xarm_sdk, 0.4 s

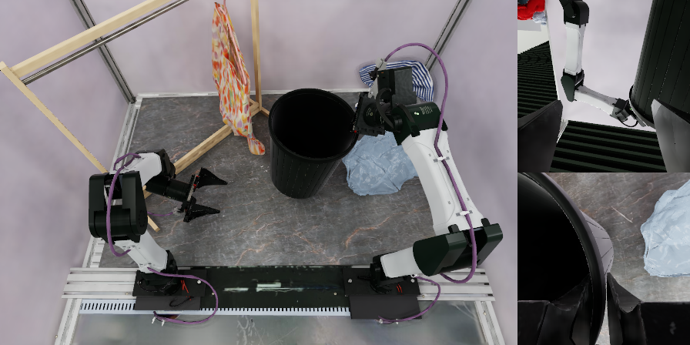R 345 -219 296, 68 18 -71, -2 -96 -27, 11. L 199 151 174, -17 -92 -36, 98 -17 -4, 84. Camera -178 7 963, 50 4 -87, 0 -100 -4
right.set_servo_cartesian([345.4, -218.6, 295.5, -159.1, -40.8, -15.1])
right.set_gripper_position(116)
left.set_servo_cartesian([199.3, 151.3, 173.7, -174.4, 68.8, 85.3])
left.set_gripper_position(848)

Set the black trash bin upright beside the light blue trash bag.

right.set_servo_cartesian([396.3, -228.1, 306.4, -154.7, -42.5, -18.8])
right.set_gripper_position(0)
left.set_servo_cartesian([199.1, 151.3, 173.7, -174.2, 68.8, 85.5])
left.set_gripper_position(850)
